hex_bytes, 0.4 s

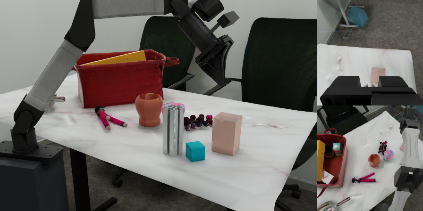R 165 245 920, 63 72 -30, -45 3 -89, 9. Camera 432, 0 32 95, 100 1 0

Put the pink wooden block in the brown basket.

7EC8D198D79978D843000
